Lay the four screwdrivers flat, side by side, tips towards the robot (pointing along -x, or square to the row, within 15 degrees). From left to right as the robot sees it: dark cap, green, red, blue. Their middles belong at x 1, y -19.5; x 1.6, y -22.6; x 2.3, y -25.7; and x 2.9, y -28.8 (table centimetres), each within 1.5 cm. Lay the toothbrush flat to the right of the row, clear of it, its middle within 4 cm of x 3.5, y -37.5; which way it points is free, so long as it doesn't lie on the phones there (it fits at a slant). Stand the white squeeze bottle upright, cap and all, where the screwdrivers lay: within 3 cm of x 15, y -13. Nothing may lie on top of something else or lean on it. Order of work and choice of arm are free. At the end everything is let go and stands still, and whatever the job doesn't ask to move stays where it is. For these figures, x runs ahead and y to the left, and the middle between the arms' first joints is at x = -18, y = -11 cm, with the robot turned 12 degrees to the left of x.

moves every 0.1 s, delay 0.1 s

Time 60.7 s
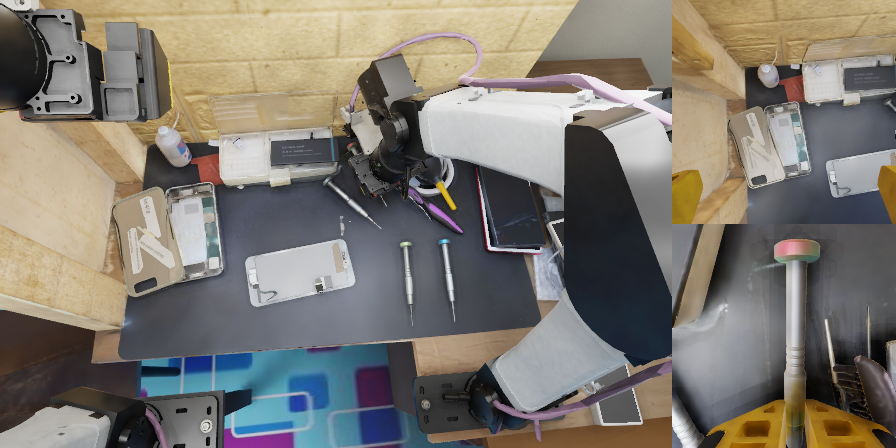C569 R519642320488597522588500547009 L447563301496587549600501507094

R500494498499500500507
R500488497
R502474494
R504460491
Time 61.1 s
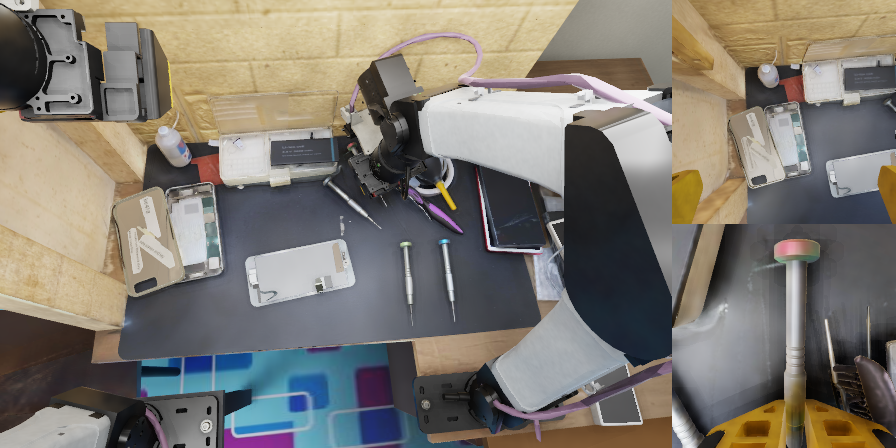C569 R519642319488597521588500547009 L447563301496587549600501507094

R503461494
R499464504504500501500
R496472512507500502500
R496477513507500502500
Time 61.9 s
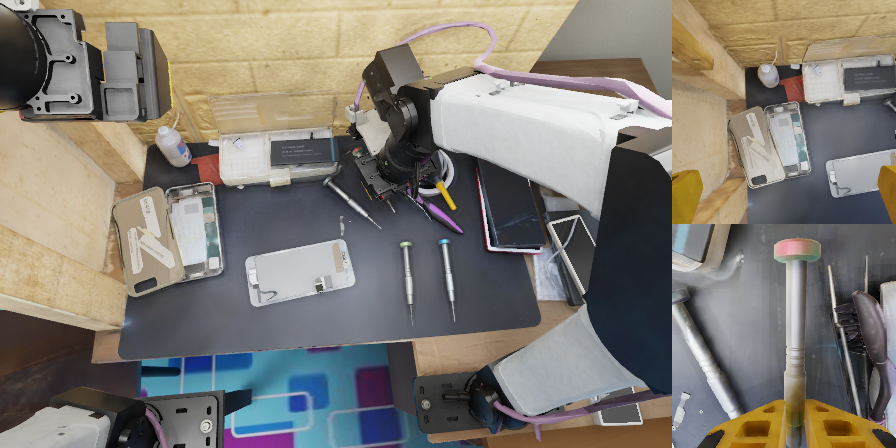C569 R520634316489598517588502547009 L447563301496587549600501507094

R498493506503500501500
R500500502
R501502502
R500502502
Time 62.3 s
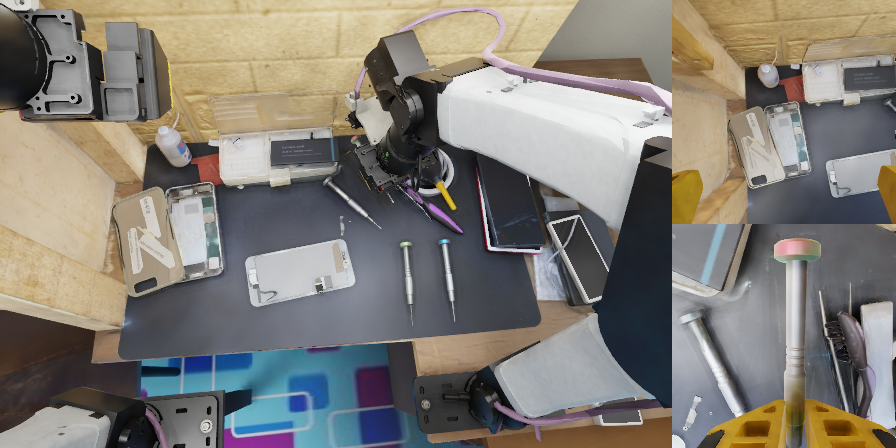C569 R519632317488597520588501547009 L447563301496587549600501507094

R500502502
R500502501
hold
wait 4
R507502487500505499490
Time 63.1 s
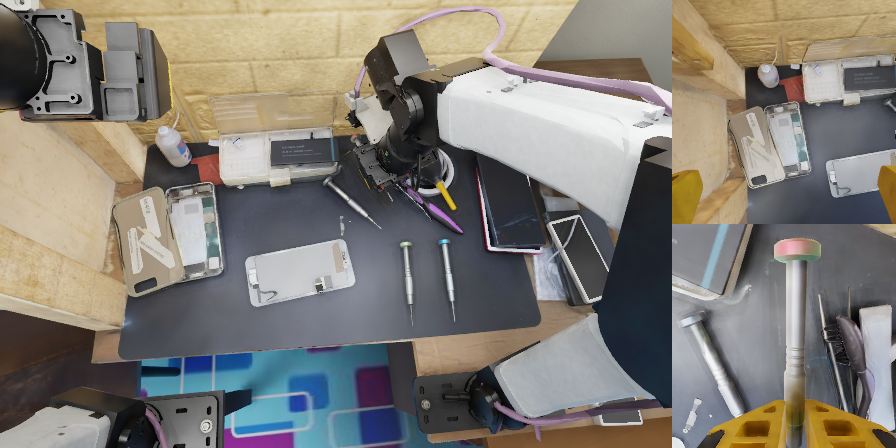C569 R519632317488597521588501547009 L447563301496587549600501507094

R513501473500509499491
R519500460500513499492
R522496455500515500492
R521494458501516500492
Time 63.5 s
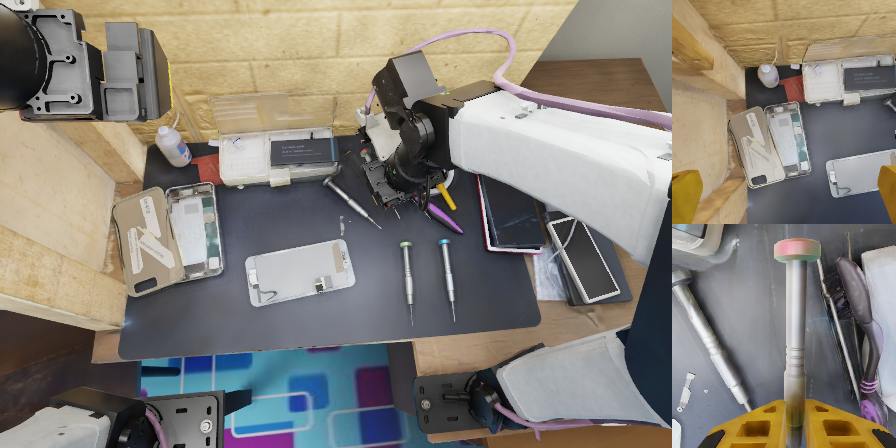C569 R524632308490597521592501539009 L447563301496587549600501507094

R520497457500516500492
R521499455499516499492
R522501453499516498492
R524501452498517498492
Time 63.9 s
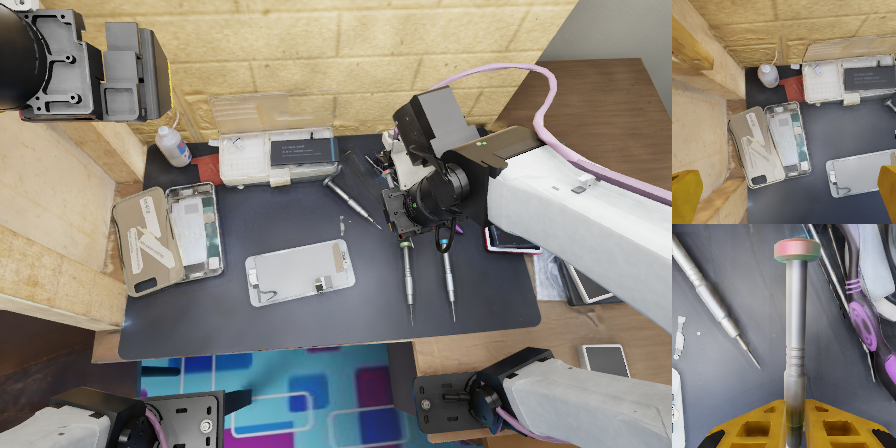C569 R529630296492597524597502525009 L447563301496587549600501507094

R525502451498517498492
R526503450497518498492
R524509452497517497492
R523515456496516497492
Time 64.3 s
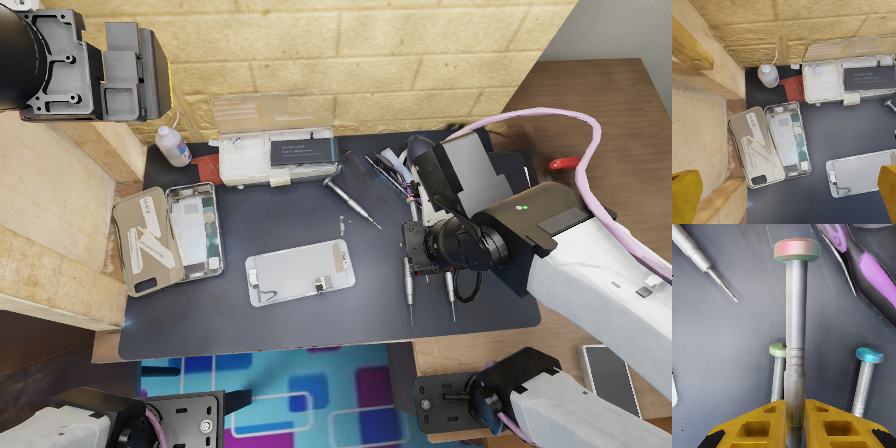C569 R534629283495596527599503511009 L447563301496587549600501507094

R520516465496514497492
R516519475496510497492
R512520483497506497492
R509521487498503497492
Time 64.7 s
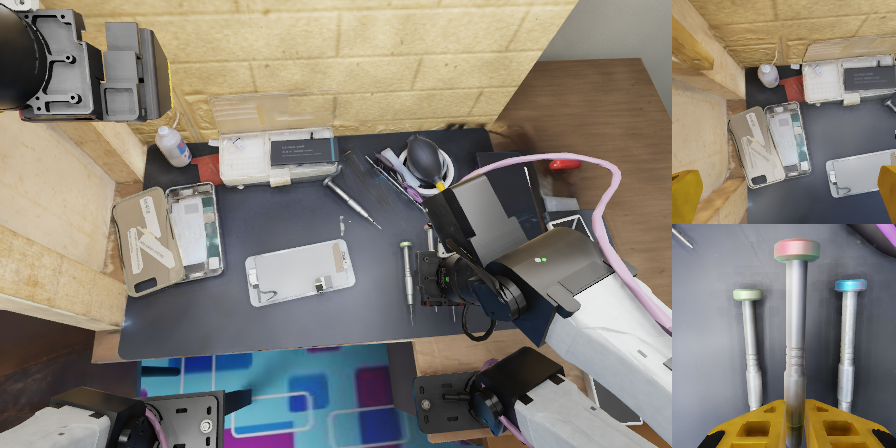C569 R538633276498597525600502501009 L447563301496587549600501507094

R506519492499502498492
R504515496
R503513498
R503513498
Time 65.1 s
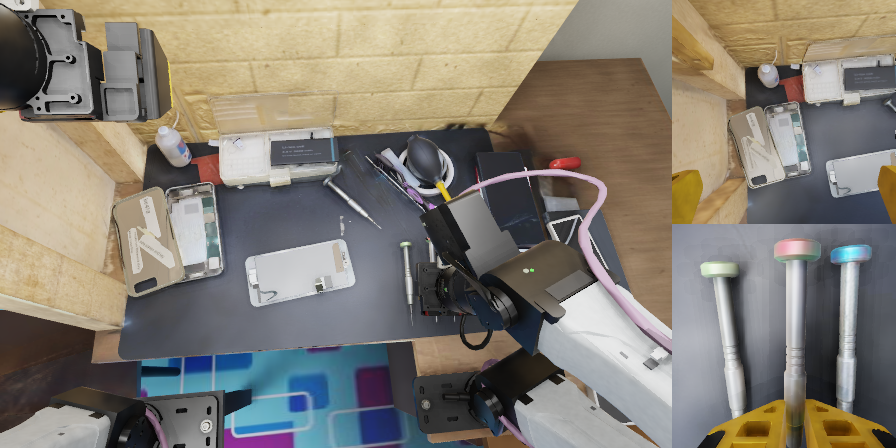C569 R539638274499597523600501500009 L447563301496587549600501507094

R503514497
R503511497
R503508499501501498514
R503505501501501498509
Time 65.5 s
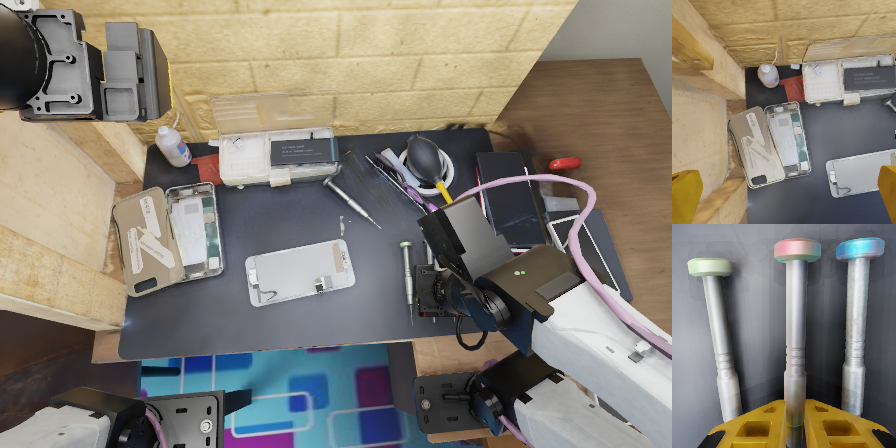C569 R539640274499597523600501500010 L447563301496587549600501507094

R503505499500501498507
R504505498
R504504497
R504504497
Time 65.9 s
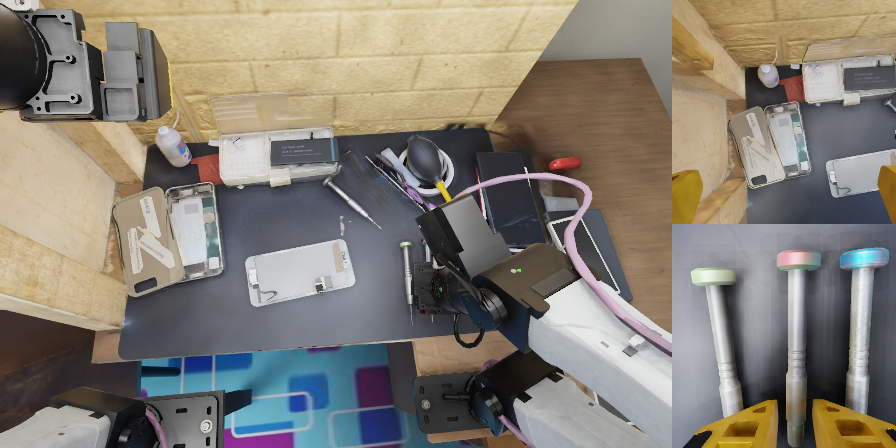C569 R538641275499597524600501500018 L447563301496587549600501507094

R504504496
R504504496
R504504496
R504503496
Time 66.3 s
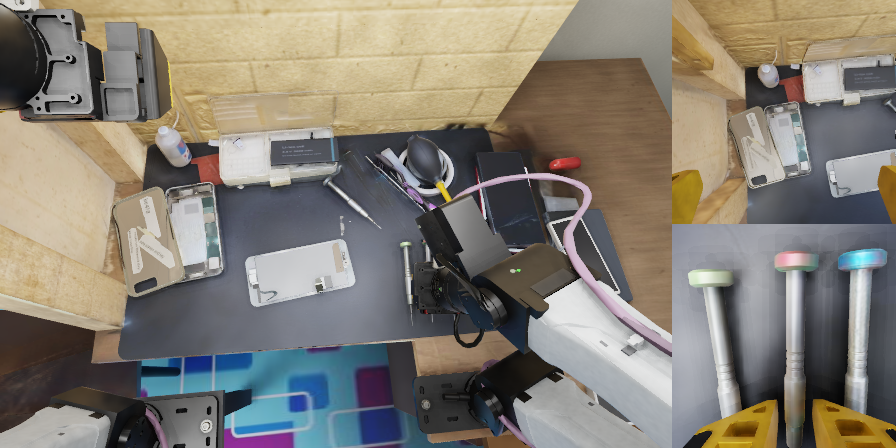C569 R539641274500597524600500499018 L447563301496587549600501507094

R502502497
hold
hold
hold
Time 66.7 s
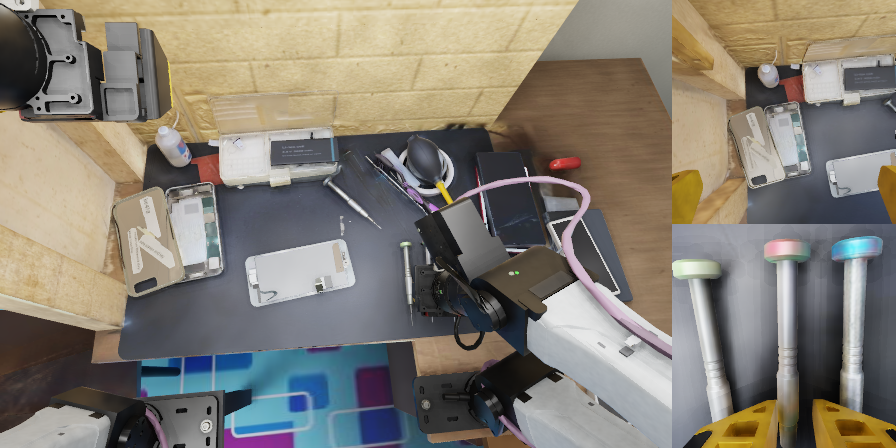C569 R540642274501597524600500499018 L447563301496587549600501507094

hold
hold
R500485500
R500470500
R494460507500497500500
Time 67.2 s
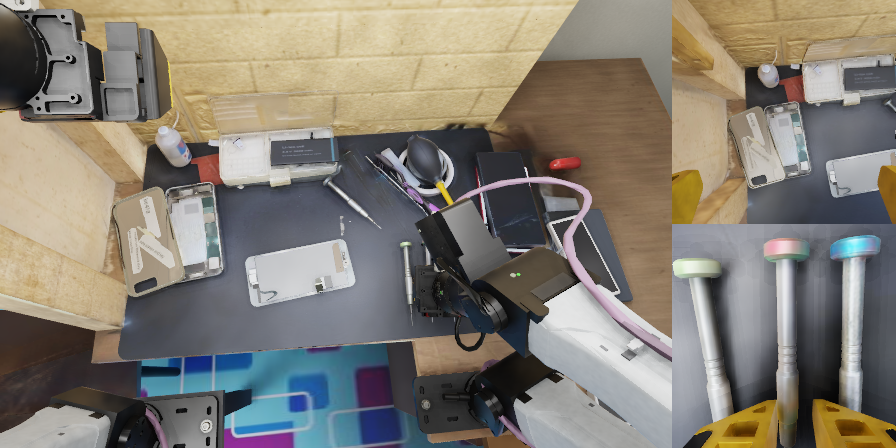C569 R540640273501597523600499499018 L447563301496587549600501507094

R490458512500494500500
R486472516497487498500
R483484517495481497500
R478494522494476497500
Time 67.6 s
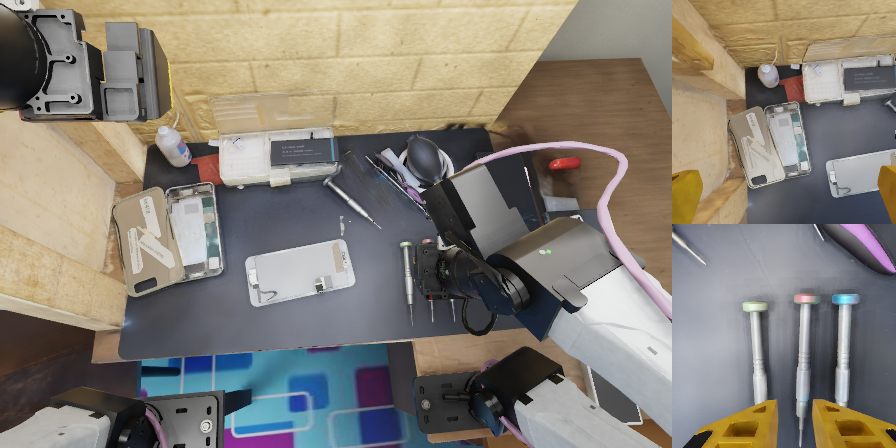C569 R536629279500597525600499506018 L447563301496587549600501507094

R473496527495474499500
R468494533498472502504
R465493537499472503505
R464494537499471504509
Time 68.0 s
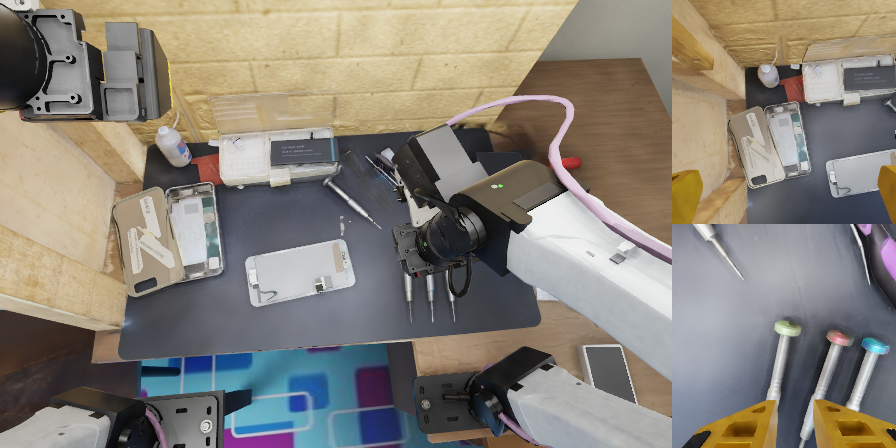C569 R531629287499598517596496529022 L447563301496587549600501507094

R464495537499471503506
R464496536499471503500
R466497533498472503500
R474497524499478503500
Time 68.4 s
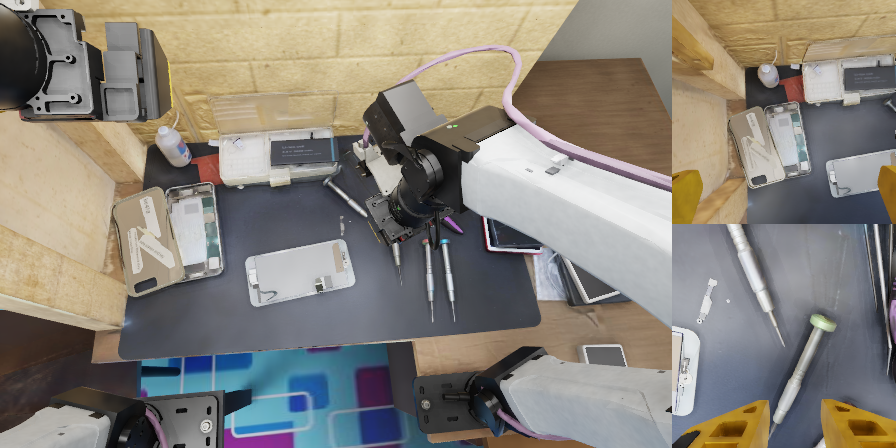C569 R522629298495599514585496552027 L447563301496587549600501507094

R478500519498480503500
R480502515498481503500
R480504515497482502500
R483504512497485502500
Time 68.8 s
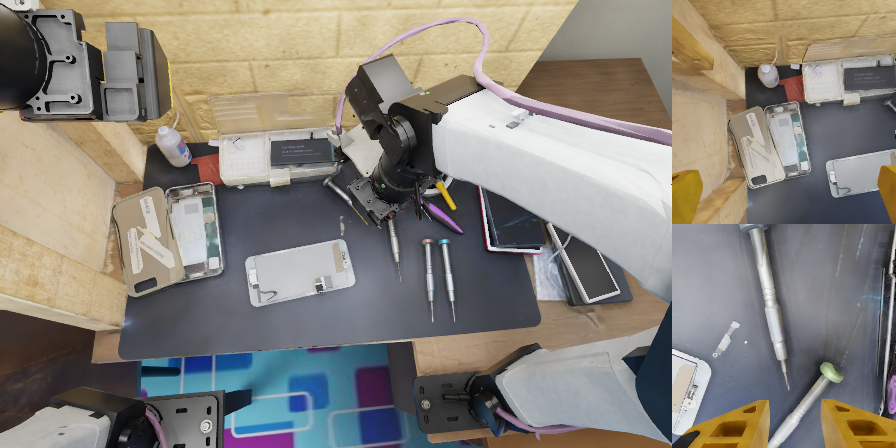C569 R517630304493599513576497565027 L447563301496587549600501507094

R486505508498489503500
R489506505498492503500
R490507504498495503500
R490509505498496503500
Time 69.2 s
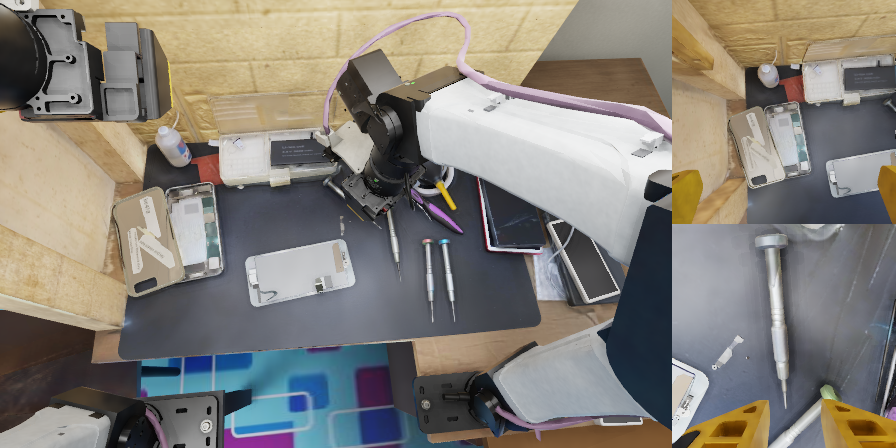C569 R516631306493599510571497571027 L447563301496587549600501507094

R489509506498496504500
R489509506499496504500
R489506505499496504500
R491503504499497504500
